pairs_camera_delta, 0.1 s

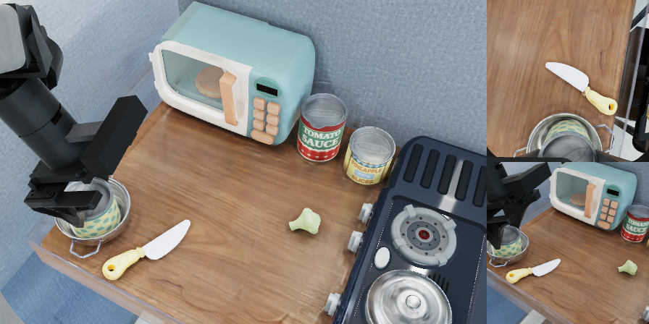R -202 49 670, 40 65 65, -28 76 -59, 63. Camera 623, 0 -59 -81

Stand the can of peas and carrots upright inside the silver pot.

position x=-1 y=-3 z=+5 rotation rx=+1.0 ry=-0.1 rz=+0.0 grip=-40
